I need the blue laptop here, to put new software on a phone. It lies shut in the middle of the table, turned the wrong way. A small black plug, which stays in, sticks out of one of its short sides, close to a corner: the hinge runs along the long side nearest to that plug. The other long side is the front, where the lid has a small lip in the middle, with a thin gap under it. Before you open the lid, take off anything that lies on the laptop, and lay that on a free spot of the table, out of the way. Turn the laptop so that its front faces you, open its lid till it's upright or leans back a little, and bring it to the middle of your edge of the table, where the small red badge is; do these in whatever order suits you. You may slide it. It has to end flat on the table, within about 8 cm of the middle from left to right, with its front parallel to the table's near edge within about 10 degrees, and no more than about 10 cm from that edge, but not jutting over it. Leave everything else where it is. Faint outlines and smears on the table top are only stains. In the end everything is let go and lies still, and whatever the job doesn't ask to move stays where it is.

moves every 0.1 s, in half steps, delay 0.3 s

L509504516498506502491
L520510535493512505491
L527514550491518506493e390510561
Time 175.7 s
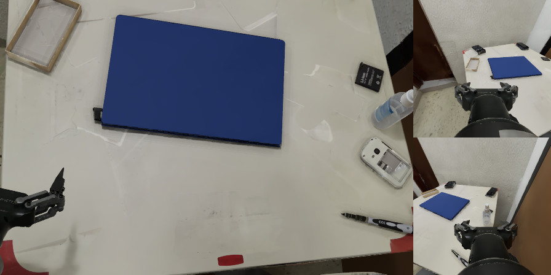C570 R631676310469559575593504536102e638635166 L465677299516561577598501480102e473626152

L533516558491522506500e372502580
L530518553488520508500
L530518555488520508500
L531518559488522508500
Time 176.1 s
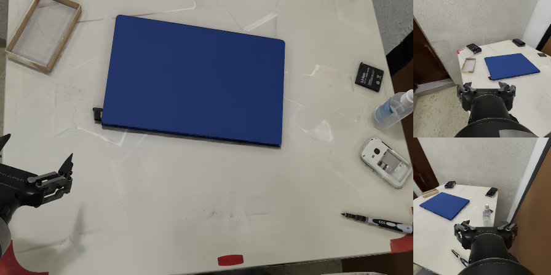C570 R631676310469559575593504536102e638635166 L470679306521566572595503470094e458627161

L527522557488522508500
L527522557488522508500
L527522559488522508500e414420652
L525520560488522510500e426396663
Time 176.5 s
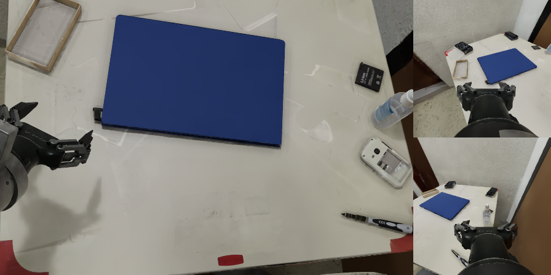C570 R631676310469559575593504536102e638635166 L477682318528572563589504455094e431620184

L521522559487522512500
L518524561487522512500
L524520562488522510500e498494620
L524520572487528514500e503468647
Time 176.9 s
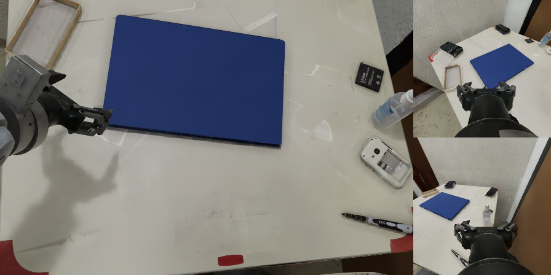C570 R631676310469559575593504536102e638635166 L484686330534579551580504441094e415605213

L522524582486534520500e512450672
L514522574486530520500e515448656
L506522583487536526500e529436671
L498524589485542532500e542438676
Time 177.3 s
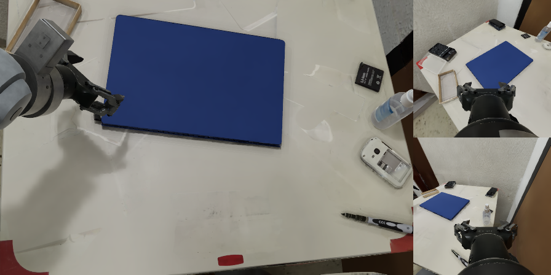C570 R631676310469559575593504536102e638635166 L490689338538582543573502431094e415604232

L490522590487544534500e553444664
L482518578492536529500e556458628
L483516556495528524500
L486518538496528522500
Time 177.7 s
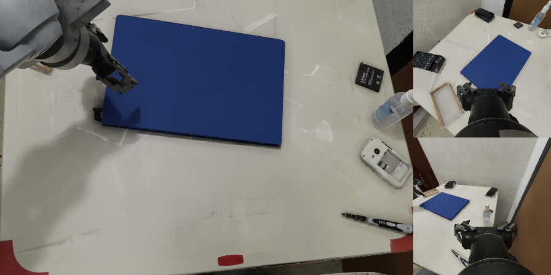C570 R631676310469559575593504536102e638635166 L496694349536590526553503415094e420598257

L491512535496530522500
L485512532496530522500
L485512532498530522500
L484514529498530522500e552472555
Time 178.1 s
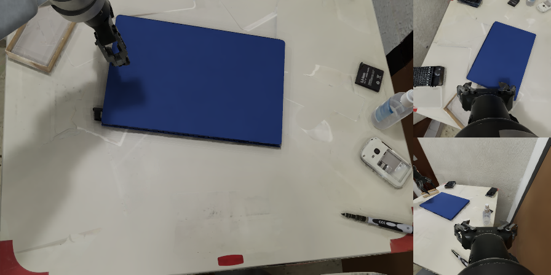C570 R631676310469559575593504536102e638635166 L495697359524596514530507405094e430592277

L488514528498530522500e554474554
L484512529497530524500
L486512528498530522500
L488510528498526518500
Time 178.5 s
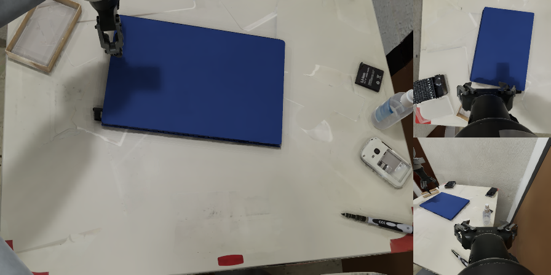C570 R631676310469559575593504536102e638635166 L493700365512599508506507400094e440587289

L490506518498516512500
L491504514498514512500
L491504514500516512500
L497506514500514510500
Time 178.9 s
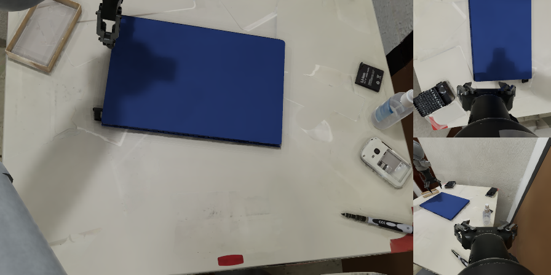C570 R631676310469559575593504536102e638635166 L492702369500600505486505401094e450585297

L495504513498512508500
L496502509499508506500
L494504509499508506500
L494506509498510508500
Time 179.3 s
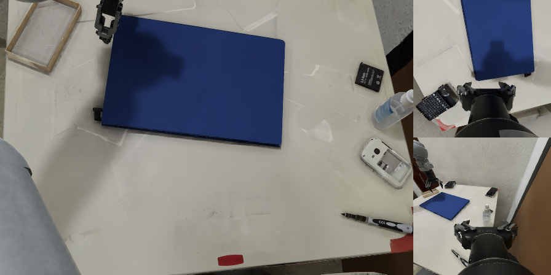C570 R631676310469559575593504536102e638635166 L491703372493600504476502403094e455585300

L496504507501508506500
L498504502
hold
hold
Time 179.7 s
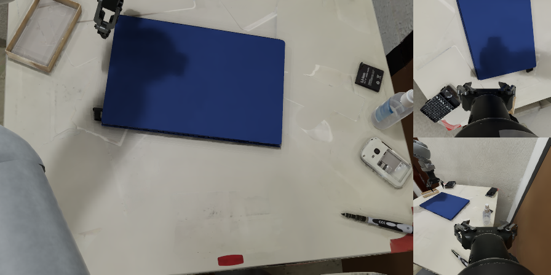C570 R631676310469559575593504536102e638635166 L490703374488599504468500405094e459585303

hold
L500510498
L501518496
L501522496
L500520498
L500520498
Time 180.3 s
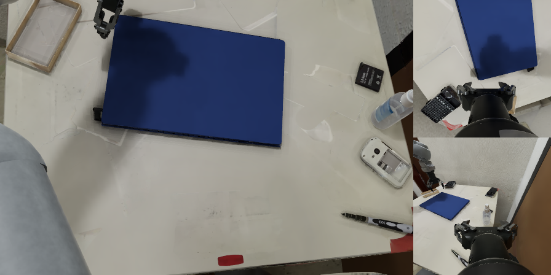C570 R631676310469559575593504536102e638635166 L490705374487599505467500406094e459585303

L499520496
L501520496
L500520498
L500520498
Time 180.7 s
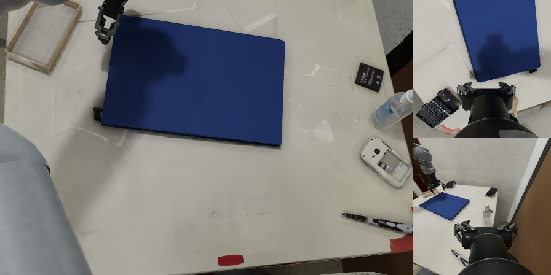C570 R631676310469559575593504536102e638635166 L490709374487599505467500406094e460587303

L498520498
L501514494
L504508491
L506506489
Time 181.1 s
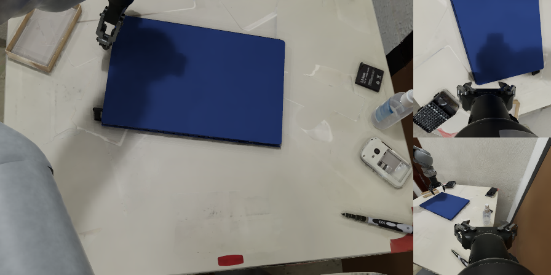C570 R631676310469559575593504536102e638635166 L490713373487599505467500406094e461589303

L504506489
L504506489
L507508487
L508508481
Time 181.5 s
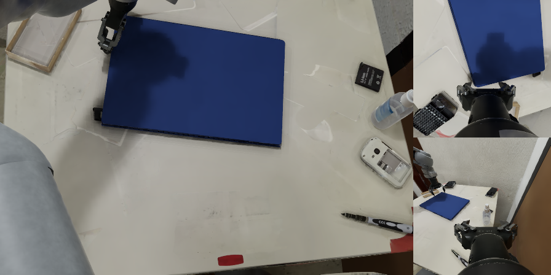C570 R631676310469559575593504536102e638635166 L491714372487599505467500406094e460590303

L507506477498498500500
L508506471496496499500
L509508467e486510491
L509508465496496497500e484510491
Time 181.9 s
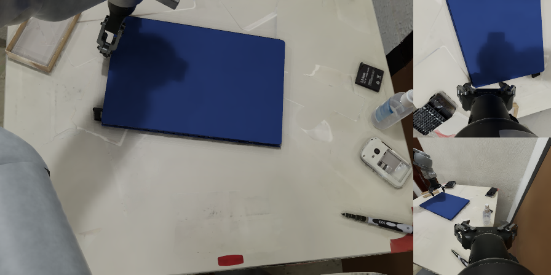C570 R631676310469559575593504536102e638635166 L490715371486599506468501405094e459590303

L508508461496494497500
L506508458494494499500
L508506459494496499500
L506506460494494499500
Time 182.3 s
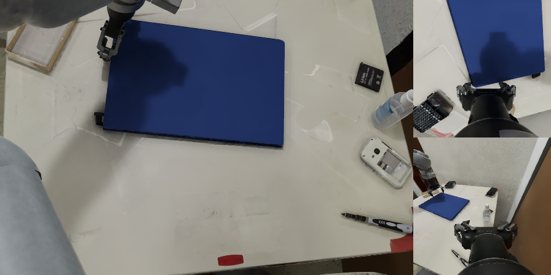C570 R631676310469559575593504536102e638635166 L490715368486599507471502404095e457591301

L506506460494494499500
L506506462494494499500
L506506462494494499500
L506506462496496499500
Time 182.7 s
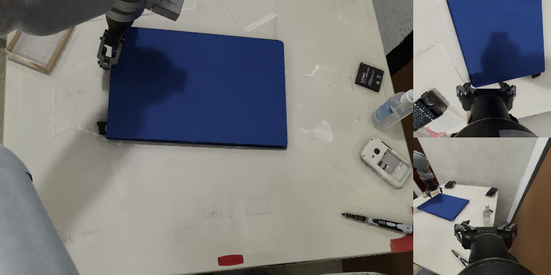C570 R631676310469559575593504536102e638635166 L490715364486599506475502403095e454590300

L506506460496496499500
L506506458494494499500
L506506458495494497500
L506506460495494497500
